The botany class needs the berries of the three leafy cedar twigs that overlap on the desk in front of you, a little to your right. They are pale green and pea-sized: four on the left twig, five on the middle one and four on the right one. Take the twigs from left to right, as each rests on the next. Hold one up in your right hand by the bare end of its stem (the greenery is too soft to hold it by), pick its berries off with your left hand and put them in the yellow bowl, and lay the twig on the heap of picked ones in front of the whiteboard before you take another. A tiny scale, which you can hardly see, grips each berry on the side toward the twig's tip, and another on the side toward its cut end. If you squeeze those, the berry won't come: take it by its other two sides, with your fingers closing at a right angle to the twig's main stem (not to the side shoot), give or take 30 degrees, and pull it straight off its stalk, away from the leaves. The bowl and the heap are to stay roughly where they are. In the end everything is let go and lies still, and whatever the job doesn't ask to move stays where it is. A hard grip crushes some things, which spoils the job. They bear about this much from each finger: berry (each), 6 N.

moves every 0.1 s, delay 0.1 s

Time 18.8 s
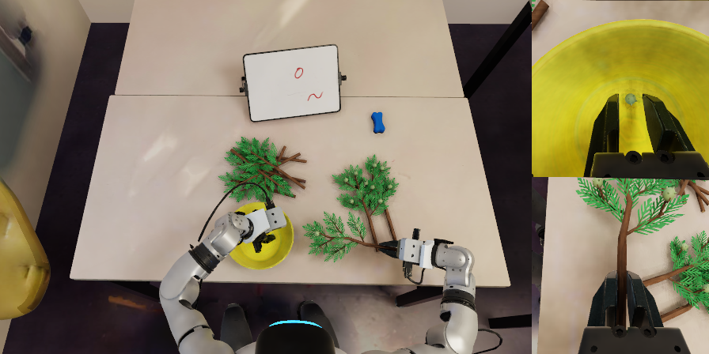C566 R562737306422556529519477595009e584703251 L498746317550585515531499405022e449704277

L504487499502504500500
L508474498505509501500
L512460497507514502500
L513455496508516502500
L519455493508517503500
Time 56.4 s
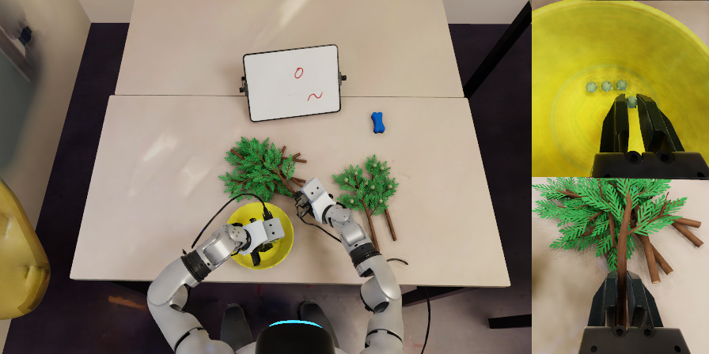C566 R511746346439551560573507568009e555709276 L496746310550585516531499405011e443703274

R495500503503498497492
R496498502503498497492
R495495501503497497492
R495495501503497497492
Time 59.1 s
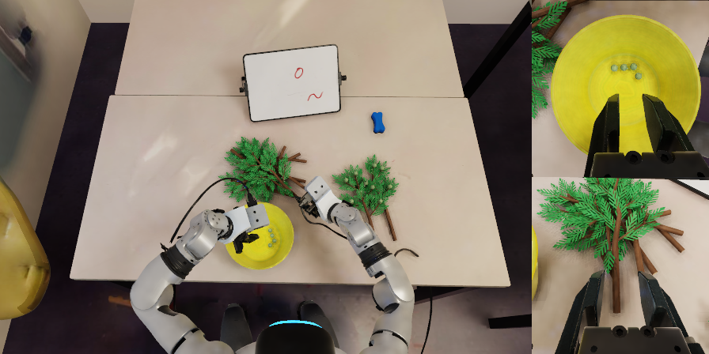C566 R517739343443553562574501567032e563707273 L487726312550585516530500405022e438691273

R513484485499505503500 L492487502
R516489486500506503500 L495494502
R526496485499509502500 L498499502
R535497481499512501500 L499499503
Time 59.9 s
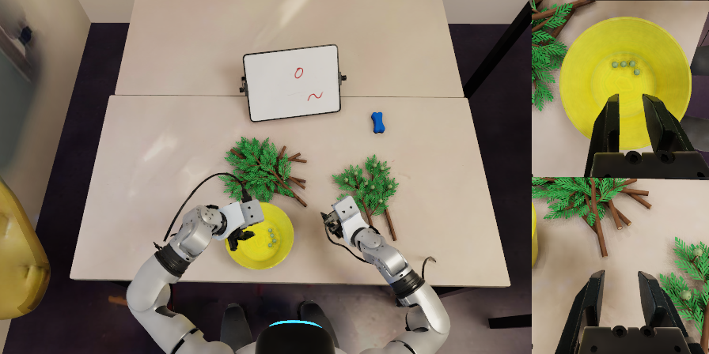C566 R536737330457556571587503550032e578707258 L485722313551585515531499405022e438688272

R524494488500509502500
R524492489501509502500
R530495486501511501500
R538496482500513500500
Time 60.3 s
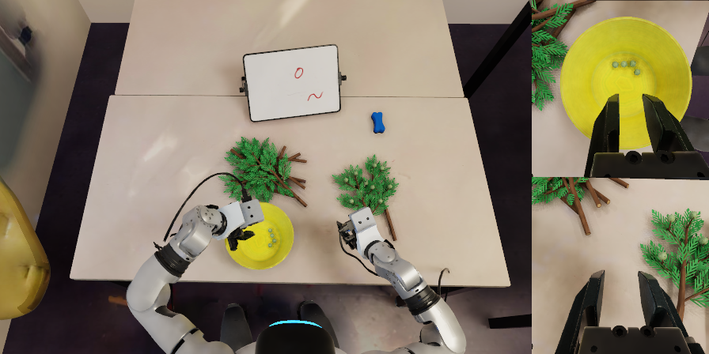C566 R546737323466558574592503539032e583705250 L485722313551585516531499405022e438688272

R526493489501509501500
R525492490502509501500e506497479
R527494490502510501500e506497477
R531494489501510500500
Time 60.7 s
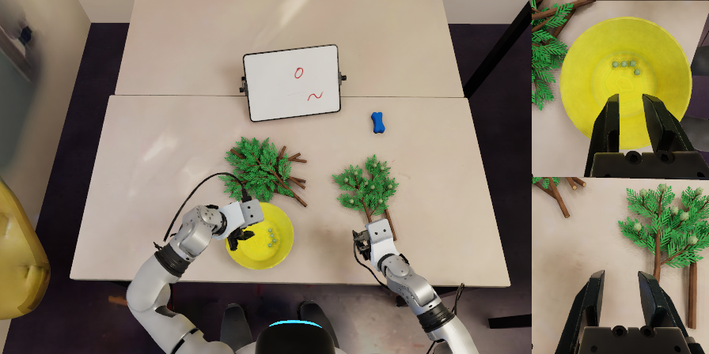C566 R555738317475559577596504529032e586702241 L485722313551585516531499405022e438688272

R526492492502508500500
R521493494502507501500
R513494497502505501500
R510498499501504500500
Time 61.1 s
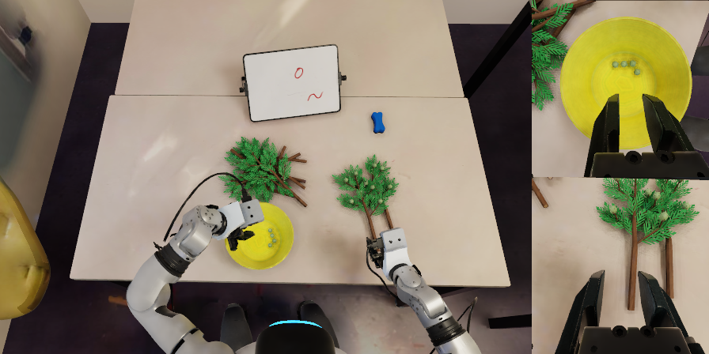C566 R561737314480558579598504522032e587700236 L485722313551585516531499405022e438688272

R509503499501503500500
R511506497500504500500
R512507497500504499500
R512506498501503499500
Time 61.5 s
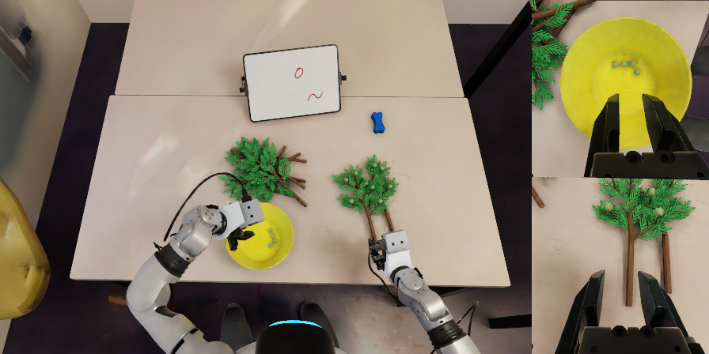C566 R563738313482559579598504520032e587701234 L485722313551585516531499405022e438688272

R512506499501503499500
R511506498500503499500
R509504499500503499500
R508503499
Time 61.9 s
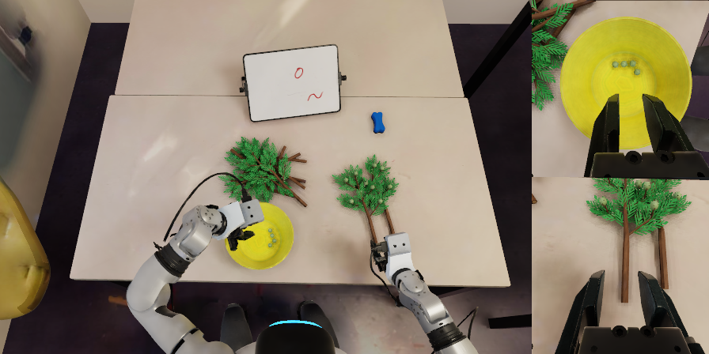C566 R564740313483558580598504518032e587701233 L485722313551585516531499405022e438688272

R507503499
R507502499
R507502498
R507503498
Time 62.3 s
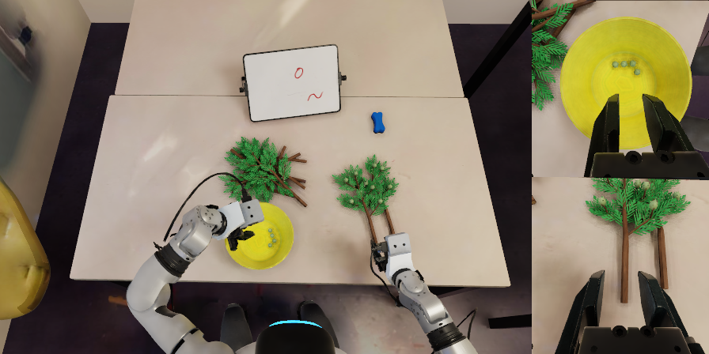C566 R564740313483558580598504518032e587701233 L485722313551585516531499405022e438688272

R506500500
R504498501
hold
hold
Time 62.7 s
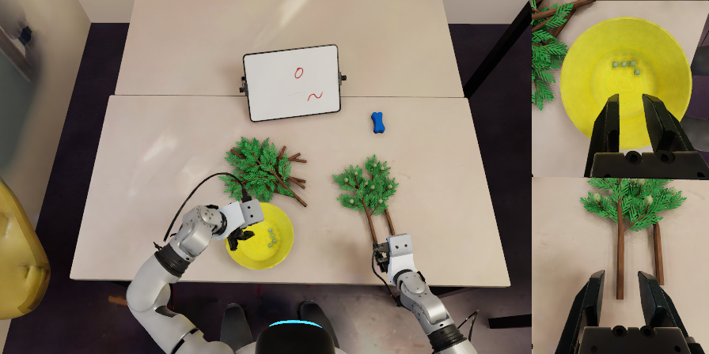C566 R566740312485558580599503516033e587701233 L485722313551585516531499405022e438688272

hold
hold
R499508506
R497515512
R497515509
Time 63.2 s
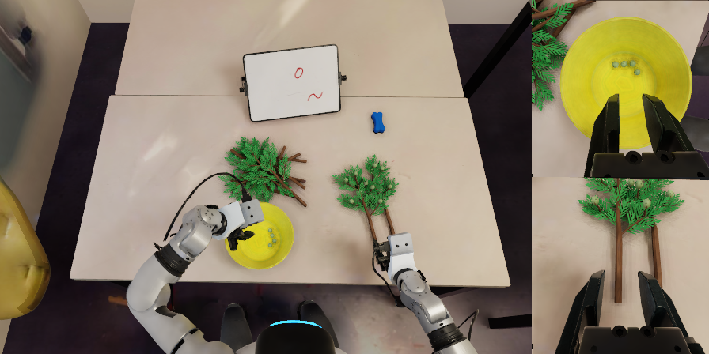C566 R566741315485556581599503516033e587703234 L485722313551585516531499405022e438688272

R498518505
R498517505
R496515508
R497512506
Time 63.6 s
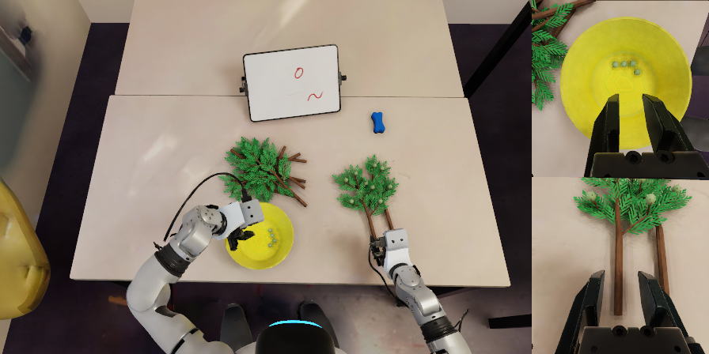C566 R566746318485557580599503516033e585707237 L485722313551585516531499405022e438688272

R497510504
R497509504
R496508504
R496508505
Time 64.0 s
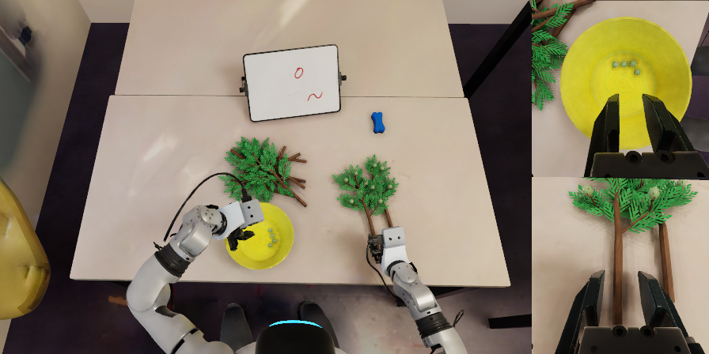C566 R565749320486558580599503516033e584709239 L485722313551585516531499405022e438688272

R496508504
R496507503
R497504502
R497502501
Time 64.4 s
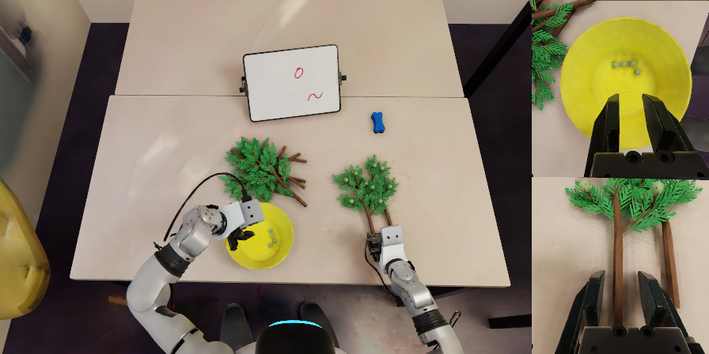C566 R565751321486558580599503515033e583710240 L485722313551585516531499405022e438688272

R496501500
R496501500
R496501500
R496501500
R497500500
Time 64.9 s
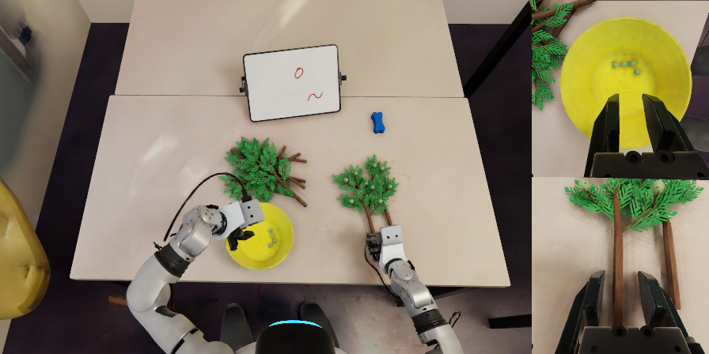C566 R565751321485558580599503516033e583711240 L485722313551585516531499405022e438688272

R498500500
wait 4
R498499500500499500495
R497499500500499500495
R497500499500499500492
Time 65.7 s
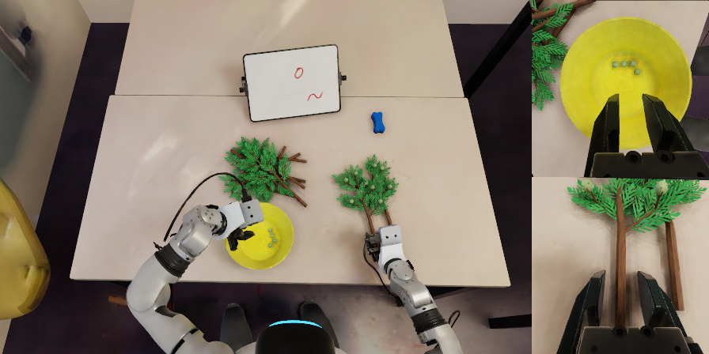C566 R564751321484558580599503517029e583711240 L485722313551585516531499405022e438688272

R499501499500500500492
R500501499500500500492
R501501499500500500492
R501501499500501499492
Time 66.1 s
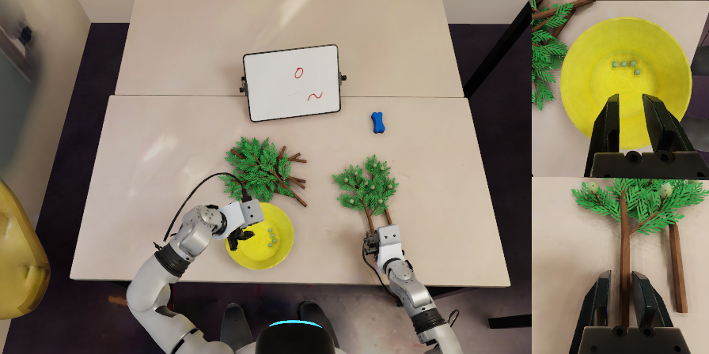C566 R564751321484558580598503517017e583711240 L485722313551585516531499405022e438688272

R501501499499501499492
R501501499499500500494
R501501499499500500495
R501501500500500500495
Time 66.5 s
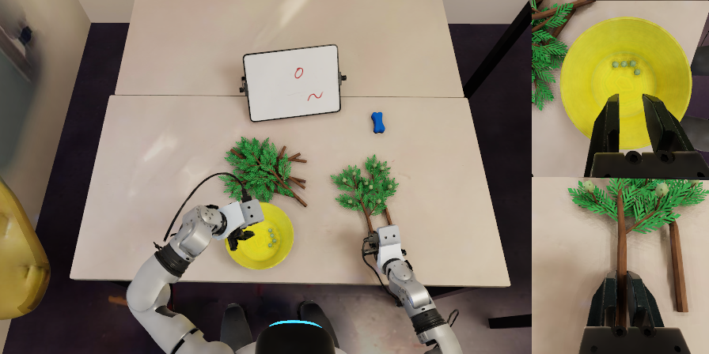C566 R563751321484558580598503517009e583711240 L485722313551585516531499405022e438688272

R502501500500501500495
R502486500503501501495
R501471500507500502506
R498465499509493501500
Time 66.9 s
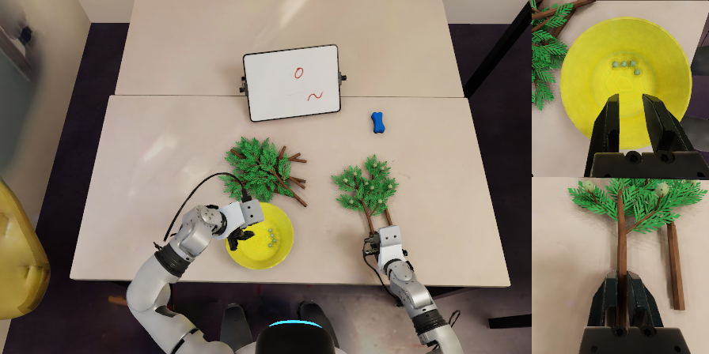C566 R564748320485557581598502517009e584709239 L485722313551585516531499405022e438688273

R497467499510486500500
R497476497508480498500 L505498500501502501500
R498483496507478497500 L511497499501503501500
R500488495506478496500 L518497497502505501500
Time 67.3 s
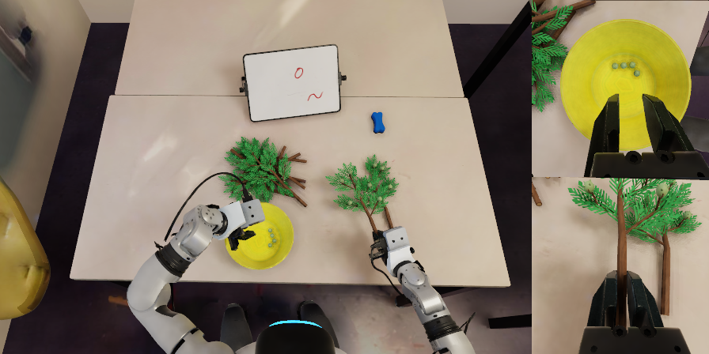C566 R563740318468551580593499537009e586704237 L487721313551585515529500404022e439688274

R501491494505478495500 L521497496503506501500
R501493493505478495500 L526495495504507501500
R502496493504478495500 L528494494504507501500
R502498492504477495500 L529493494504507501500
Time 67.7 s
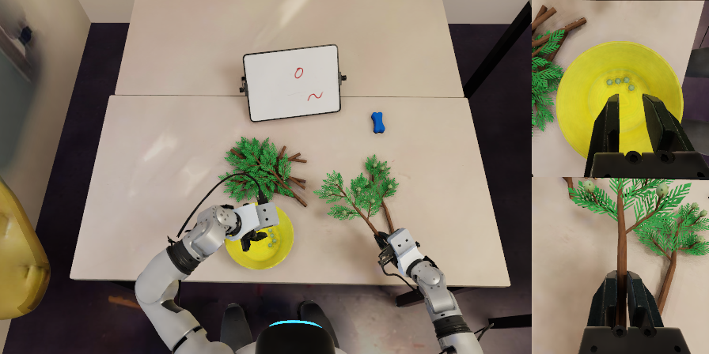C566 R562738315450549571579493561009e587701237 L496720311551585515521504402022e443688277

R502498492503477494500 L529493495504507501500
R502499491503478494500 L529494495504507501500
R502500490503478494500 L528494495504507501500
R502500490503479495500 L526495495504507501500
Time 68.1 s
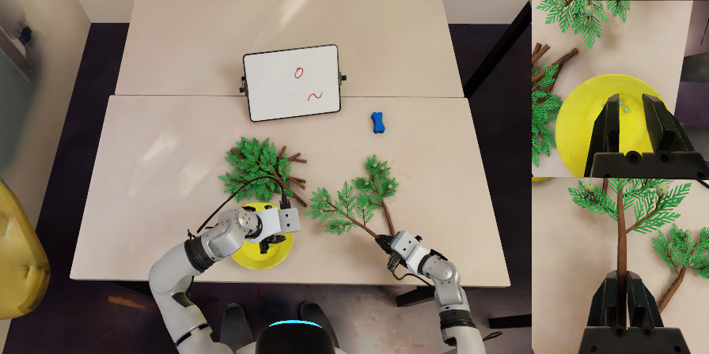C566 R561737312435551557558485580009e587702241 L507717309552584515512510401022e449687281

R502500491502482495500 L522496496503506501500
R502501492501485496500 L517498498502504501500
R502501493501487497500 L513498499502503501500
R502500495501488497500 L510498500502502501500
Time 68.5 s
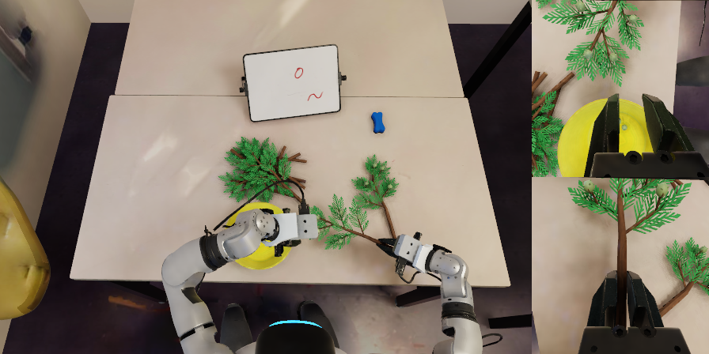C566 R561737309427553543539481590009e586703245 L514716307553584513504513401022e455686284

R502500495501489497500 L508498501
R502500496501490498500 L507499501502501501500
R501500497501493499500 L505500501
R501500497501494499500 L505499502502501501500
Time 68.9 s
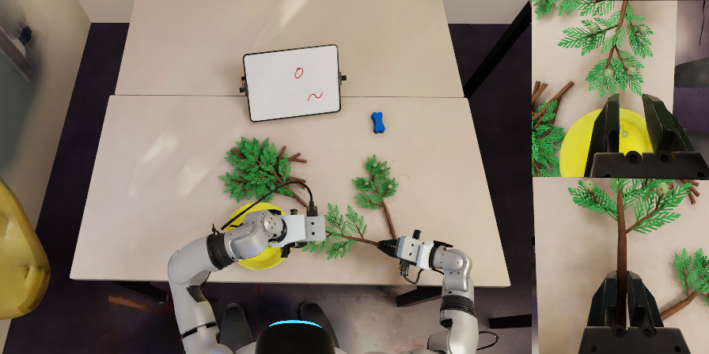C566 R561737307424554535528479594009e584704248 L517715306553584513501514401022e457686285

R501500496501492498500 L506499502502501501500
R501499497501492498500 L506499501
R501500498501495499500 L503500501
L500500502
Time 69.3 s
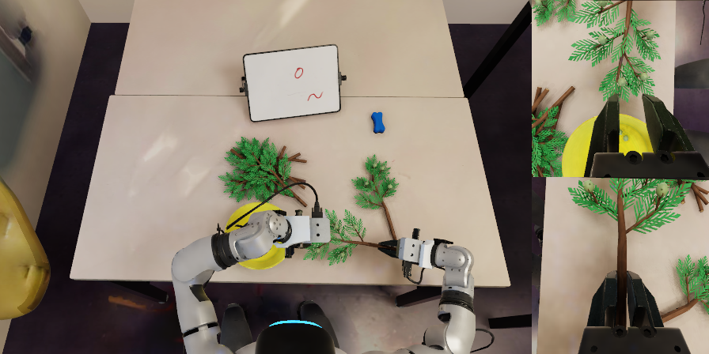C566 R562737306422556529519477595009e583704251 L519715306552584513500515401022e459685285

L500499502
L500499502
L499500502
hold
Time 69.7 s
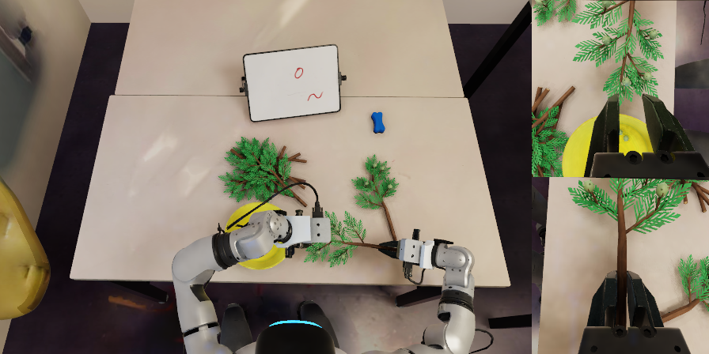C566 R562737305422556529519477596009e583705251 L519715306552584513500516401022e459685285

hold
hold
hold
hold
R500499500500500500490 L506510501
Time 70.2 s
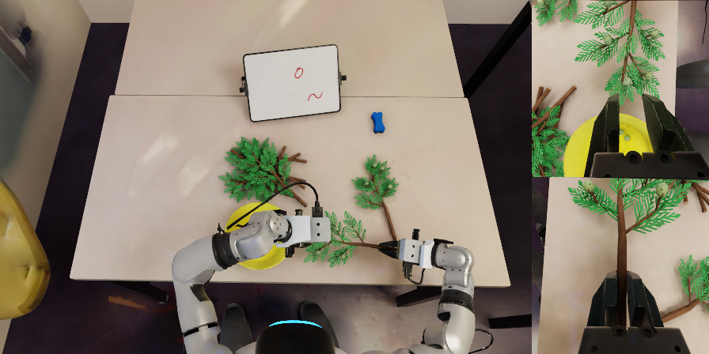C566 R562737305422556528519477596009e583705251 L519715307552584514500516401022e460686285

L511519502
L510517502
L506516504
L505516504
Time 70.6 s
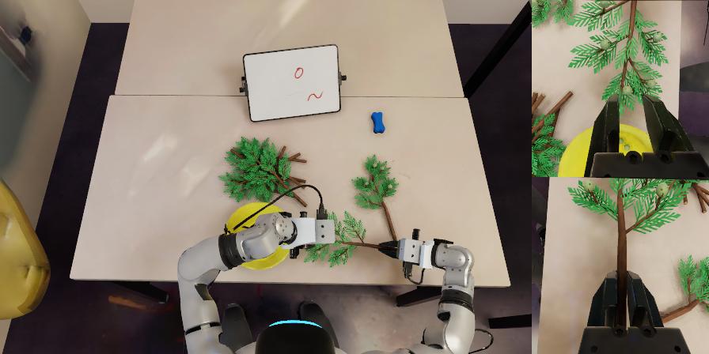C566 R562737305422556528519477596009e583705251 L522720307552584514500517401022e462689286

L505517503
L505514502
Re502493500 L503509501
Re502493501 L502508501
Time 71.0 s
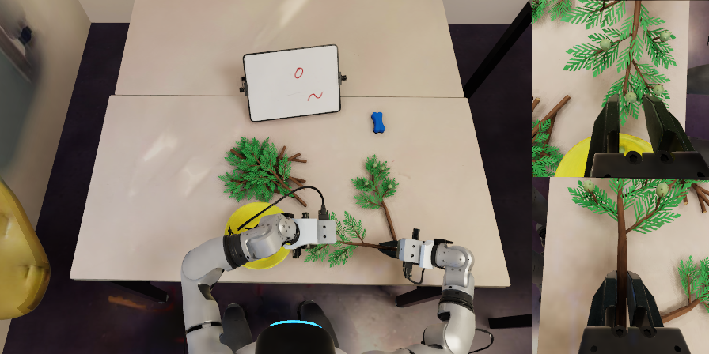C566 R562737305422556528518477596009e583704251 L523725308552584514500516401022e463691286

L501508501
R500502500 L502509501
L502509501
L502509501
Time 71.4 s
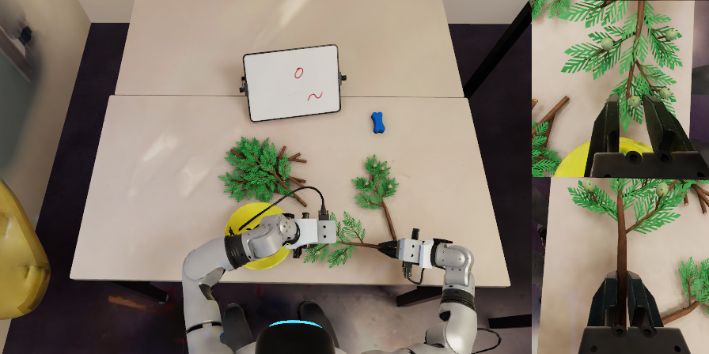C566 R561737305422556528518477596009e584703251 L524727309552584514501517401022e463693286

L502507500
L502504499
L501502499
L501501499
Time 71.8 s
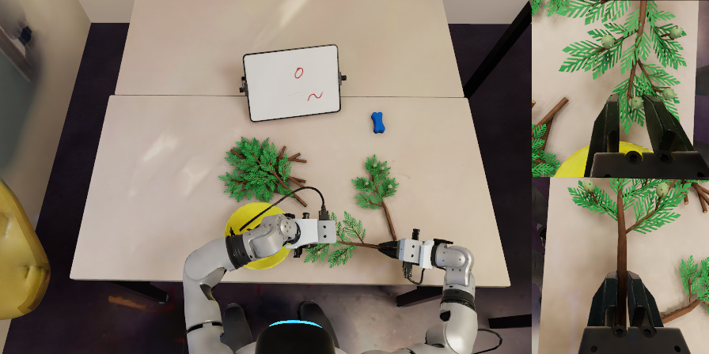C566 R561737305422556528518478596009e584703251 L524729310552584515501517401022e463694286

L501501498
L500501498
hold
hold
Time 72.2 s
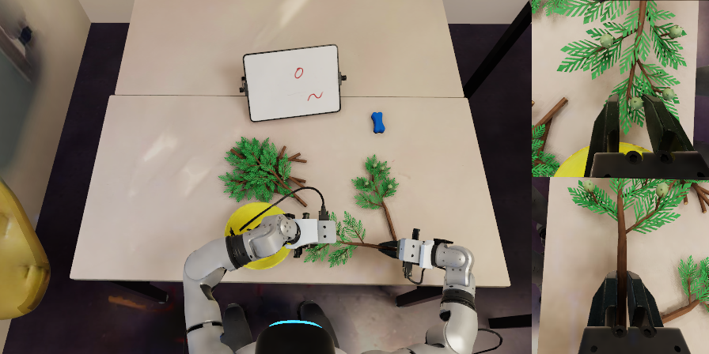C566 R561737305422556528518477596009e584703251 L524729309552584514501516401022e463694286

hold
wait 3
L500501498
L499501495
L499501497
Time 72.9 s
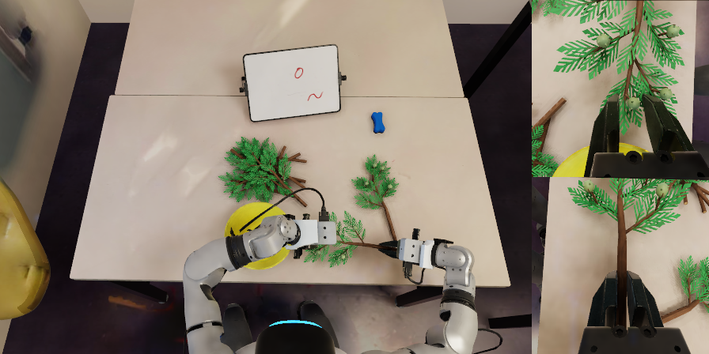C566 R562737305422556528518477596009e584703251 L524730309552584514500516401022e463694285

hold
hold
hold
L500500501500501499488
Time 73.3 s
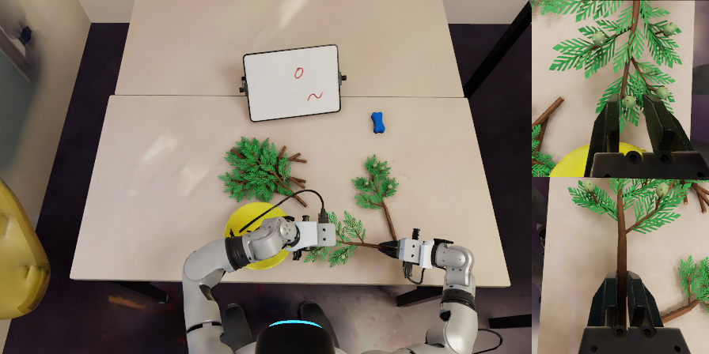C566 R562737305422556528518477596009e584703251 L524730308552584514500516401022e463695285

L501500502500501499488
L501500502500500500493
L500502502
L499489498
